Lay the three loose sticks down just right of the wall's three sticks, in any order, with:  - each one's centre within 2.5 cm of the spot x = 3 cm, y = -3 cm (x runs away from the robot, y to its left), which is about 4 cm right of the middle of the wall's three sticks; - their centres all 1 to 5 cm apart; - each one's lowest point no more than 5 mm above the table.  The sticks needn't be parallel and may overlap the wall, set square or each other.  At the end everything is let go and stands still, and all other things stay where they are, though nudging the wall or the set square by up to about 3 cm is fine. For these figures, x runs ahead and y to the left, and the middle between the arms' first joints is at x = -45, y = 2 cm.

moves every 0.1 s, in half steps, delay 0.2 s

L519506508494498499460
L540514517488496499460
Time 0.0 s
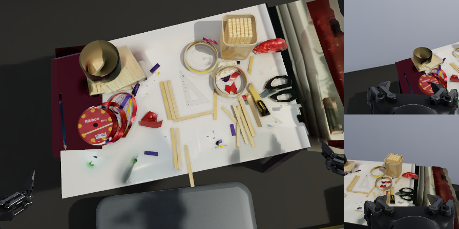C574 R589716309472560575593498536090e617644162 L421713288512559580599501484089e436668145

L565512526488498499460
L571514527486496500461e312410538
L579526515480498500473e289406578
L556522505486502500485e361438568
L558522505486502500500e402478581
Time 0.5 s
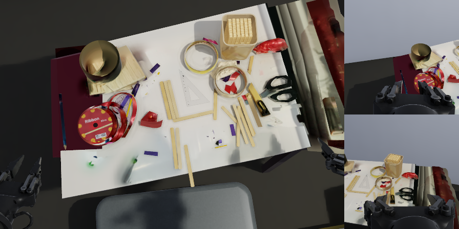C574 R589716309472560575593498536090e617644162 L431716294507566574600499491031e417663152

L561526511482496500500
L576522519482498498500
L551512514490500499500e442510596
L549516512490500499500e467528589
L557526511486496500500
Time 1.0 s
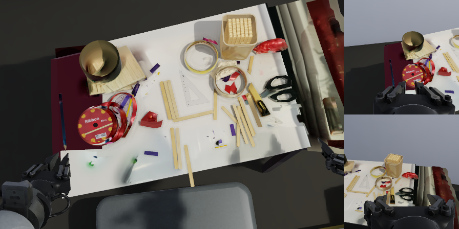C574 R589716309472560575593498536090e617644162 L445722296506576564600498494022e391661176

L571528516484496500500
L551516514490498499500e494538588
L547516514490500499500e511544578
L553528510486496500500
L571532514484494498500
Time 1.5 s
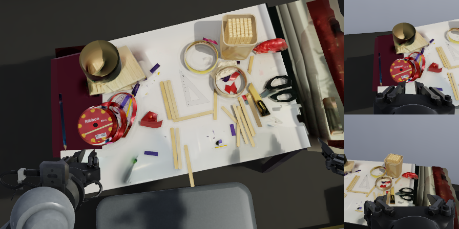C574 R589716309472560575593498536090e617644162 L458728299504583555600497498022e389673199

L547520510490498499500e524538569
L543520511490498499500e522526567
L551530508484496500500
L569536510482494498500
L533522512492498503500e472438638
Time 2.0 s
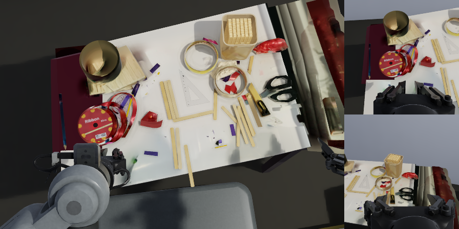C574 R589716309472560575593498536090e617644162 L471734300502589545600496503022e397685218

L527526509491500505500e492448616
L548536504484496502500
L561538511484496502500
L535524508490496503500e525472581
L532526506490496503500e529484564
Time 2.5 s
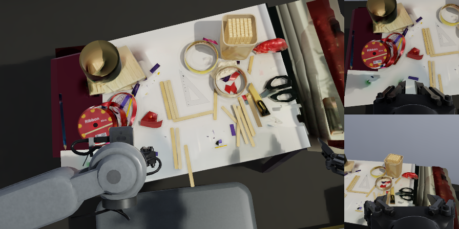C574 R589716309472560575593498536090e617644162 L485742301502595533600495508022e397677249

L546536503486496500500
L560544503482494500500
L534530504488496501500e537492549
L532532504490496501500e535488546
L542540501486494502500
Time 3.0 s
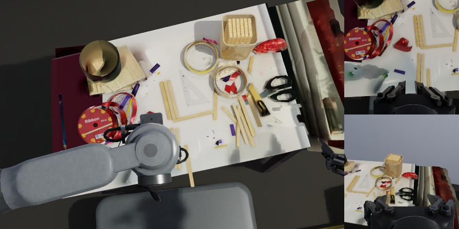C574 R589716309472560575593498536090e617644162 L497749302501598521599496512022e408676265

L557550497484494502500
L532534500490496501500e536490536
L525538495488496501500e528482536
L524540501488496503500
L531542496488494501500
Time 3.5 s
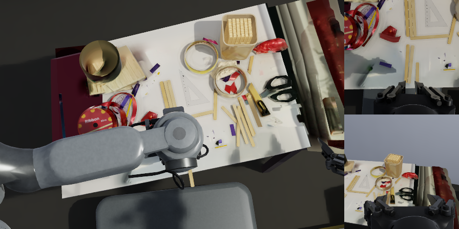C574 R589716309472560575593498536090e617644162 L507758301500600509599498517022e419676274

L523536493490496501500e531490526
L517528494492498501500e523478531
L508522503
L504522498
L505520493e508486515
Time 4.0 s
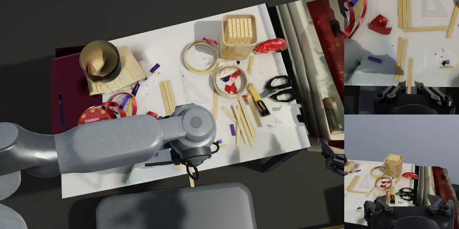C574 R589716309472560575593498536090e617644162 L513766299500600501598500520022e426674281

L505516493e508480519
L500512500
L502512498
L504512496
L505514495e507492509
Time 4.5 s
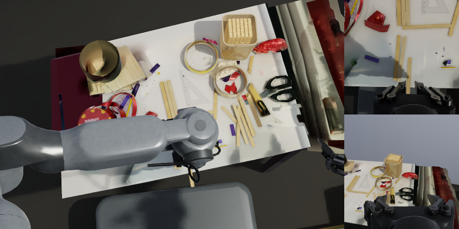C574 R589716309472560575593498536090e617644162 L514770299500600500598500520022e428672283

L502510496e505490509
hold
hold
hold
hold
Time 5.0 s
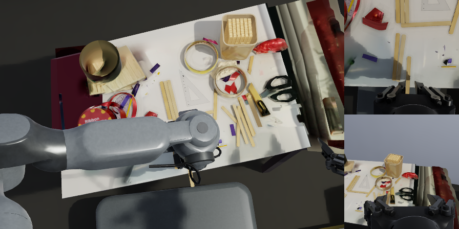C574 R589716309472560575593498536090e617644162 L515772298500600500598500520022e429671284

L496504500
L494508497
L492510497500502500500
L492512497
L492514497500504500500
L494512497e500494504
L494510499e501492506
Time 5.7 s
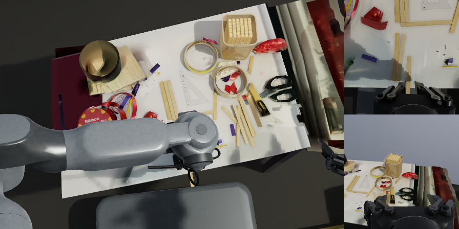C574 R589716309472560575593498536090e617644162 L515774298500600501598500518022e429671284

L494508503
L500508502
L500508500
L500508498
L498510496
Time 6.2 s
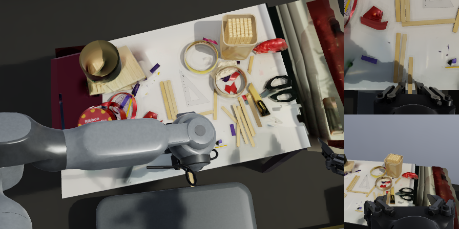C574 R589716309472560575593498536090e617644162 L514776298500600501598500518022e429670284

L500512496
L500500500
L500500500
hold
hold
hold
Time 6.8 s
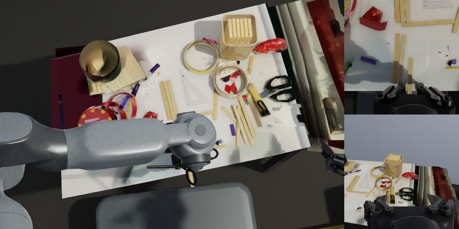C574 R589716309472560575593498536090e617644162 L514776298500600501598500518022e429670285

hold
L500502498
L500504500
L500506500500500500491
L500506500500500500491
L500506498500500500494
L500506498
L500506498500500500487
L498506498500500500487
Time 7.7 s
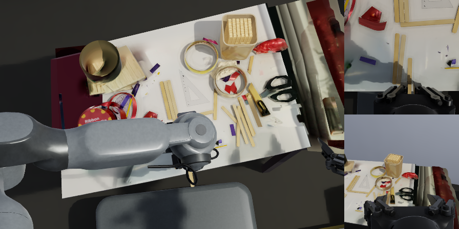C574 R589716309472560575593498536090e617644162 L514776298500600501599500517014e429671285

L498504498500500500493
L498504498500500500493
L498504498500500500493
L498490504
L497474512
L492464537
L490462565502498500493
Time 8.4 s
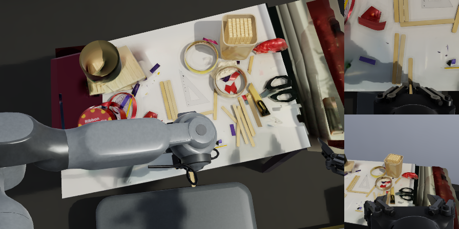C574 R589716309472560575593498536090e617644162 L514776298500600500599500517008e429670285

L486470567
L486480569502496500493
L487486573500496500493e504498502
L487488579e508502501
L489494577502494498493
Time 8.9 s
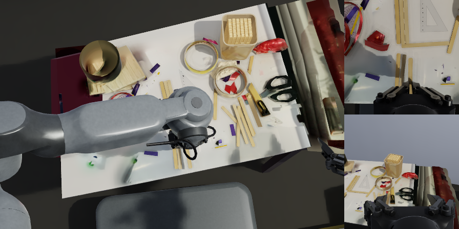C574 R589716309472560575593498536090e617644162 L511769311500600500598500518008e429666288

L487500575500494500493
L487500577
L489504575502494500493
L488510563e522512501
L488512551e520514498
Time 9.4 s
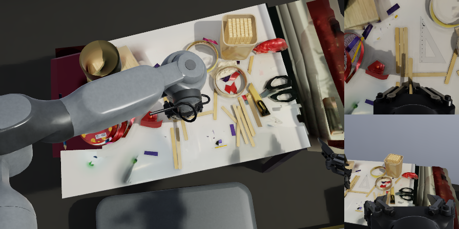C574 R589716309472560575593498536090e617644162 L509769329500600500598500520008e433665289

L493510539
L494506534
L495508526
L496510520
L498510514
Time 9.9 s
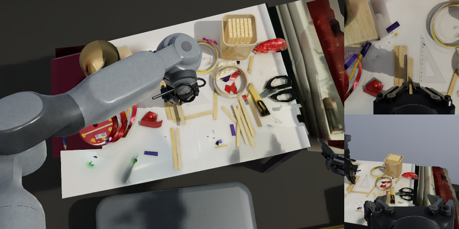C574 R589716309472560575593498536090e617644162 L507772339500600500598500522008e438667290

L499510510
L499510508
L497510508
L497510508
L497508508
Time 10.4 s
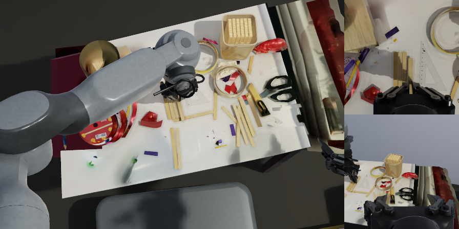C574 R589716309472560575593498536090e617644162 L506774342500600500597500522008e440667290

L500504504
hold
hold
hold
hold
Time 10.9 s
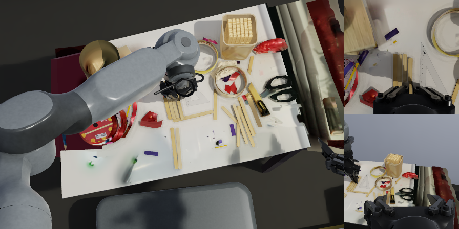C574 R589716309472560575593498536090e617644162 L506776343500600500597500522008e442668291

L500500502500498500514
L500500500500498500511
L500500500500500500508
hold
hold
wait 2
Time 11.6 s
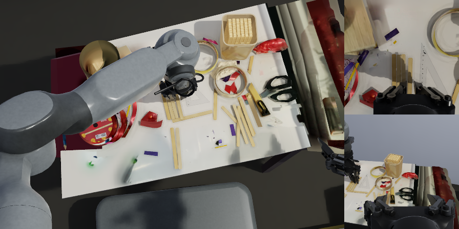C574 R589716309472560575593498536090e617644162 L506776343500600501597500523018e441667290

L499482492
L498464484
L495462461500506498500
L493470443500510498500
L494480435500510500500
L498490435500508500500
L495500439500508500500
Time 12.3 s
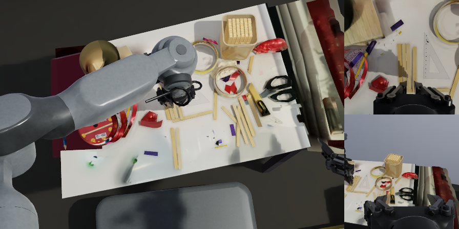C574 R589716309472560575593498536090e617644162 L504769335500600501598500519018e433666289

L492504447500508500500
L493504457500506500500
L496502467
L495506475500504500500
L494508481
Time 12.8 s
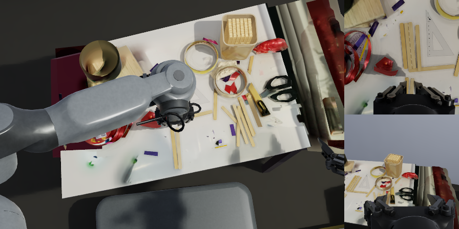C574 R589716309472560575593498536090e617644162 L504769322500600501599500514018e426667286

L494510483
L496508485
L497508488e498492504
L495508487498502500500e497490506
L493506489
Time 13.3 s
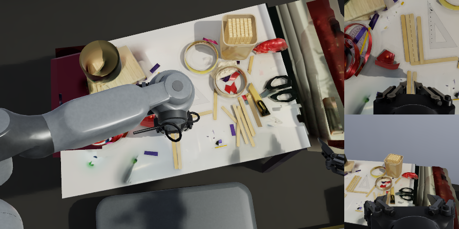C574 R589716309472560575593498536090e617644162 L503770318501600501599499512018e424667284

L495504493
L496502498
hold
hold
hold
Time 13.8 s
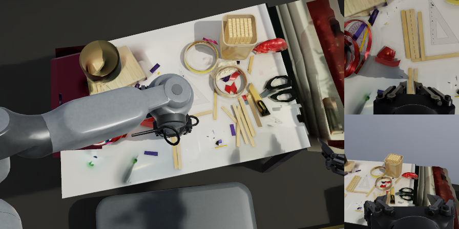C574 R589716309472560575593498536090e617644162 L503771316501600500599499511018e424666285

L498506500
L498512500
L496514500
L498514502
L500512502
L500512500
L500510498
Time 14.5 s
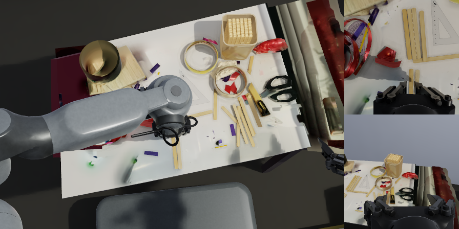C574 R589716309472560575593498536090e617644162 L502774317501600500599499511018e424667284

L502510498
L502508500
L502508500
L500510500
L502510498
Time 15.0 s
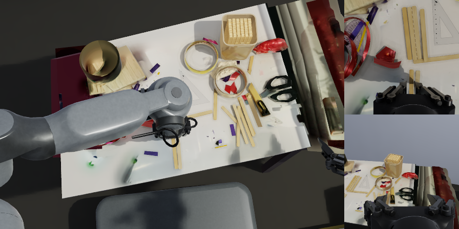C574 R589716309472560575593498536090e617644162 L502776316501600500599499512018e425668284

L500500500
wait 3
L500502500
L500504500
L500506500500500500493
L500506500500500500493
L500506500500500500495
L500506498
